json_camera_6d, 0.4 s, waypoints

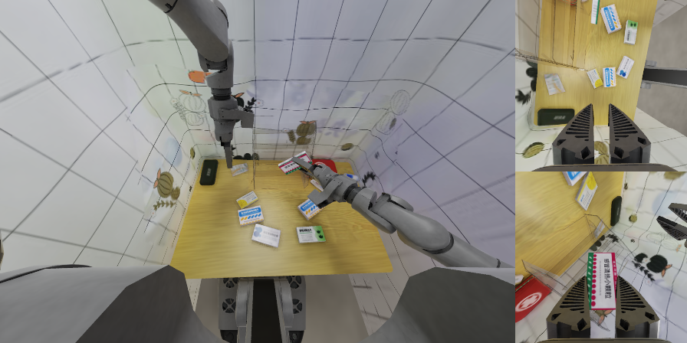R 180 -31 634, -44 -41 80, -61 -51 -60, 69. L -112 -39 582, -3 76 65, 14 64 -75, 36. Base. Head 0 53. Camera 745, 0 -60 -80
{"right": {"position": [0.180, -0.031, 0.634], "rotation": [-0.660, 0.751, 0.025, -0.608, -0.514, -0.605], "gripper": 0.069}, "left": {"position": [-0.112, -0.039, 0.582], "rotation": [0.989, -0.067, 0.132, 0.143, 0.645, -0.751], "gripper": 0.036}, "base": [0.000, 0.000, 0.000], "head": [0.000, 0.928]}

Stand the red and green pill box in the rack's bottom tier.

{"right": {"position": [0.179, -0.028, 0.635], "rotation": [-0.653, 0.757, 0.024, -0.615, -0.511, -0.600], "gripper": 0.066}, "left": {"position": [-0.112, -0.039, 0.582], "rotation": [0.989, -0.066, 0.131, 0.143, 0.645, -0.751], "gripper": 0.036}, "base": [0.000, 0.000, 0.000], "head": [0.000, 0.927]}
